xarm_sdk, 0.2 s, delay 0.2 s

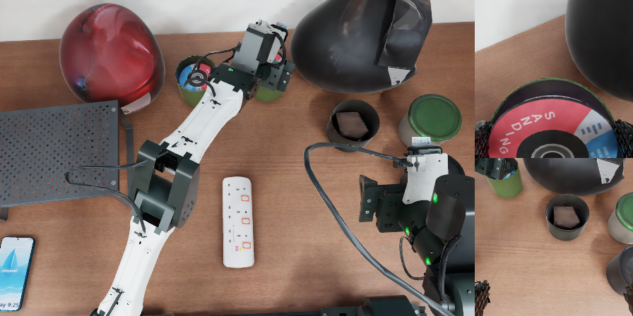R 226 -245 292, 77 0 -64, 1 -100 0, 91. L 588 -80 108, 64 -36 -68, -49 -87 0, 89. Camera 42 10 909, 36 0 -93, -4 -100 -1
right.set_servo_cartesian([226.2, -245.2, 291.6, 179.7, -49.9, 0.7])
right.set_gripper_position(847)
left.set_servo_cartesian([588.4, -79.8, 107.7, 179.9, -47.1, -29.0])
left.set_gripper_position(834)

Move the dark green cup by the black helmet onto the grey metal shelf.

right.set_servo_cartesian([226.4, -245.5, 291.4, 179.8, -50.0, 0.7])
right.set_gripper_position(849)
left.set_servo_cartesian([589.5, -80.4, 109.1, 179.9, -47.5, -28.9])
left.set_gripper_position(850)
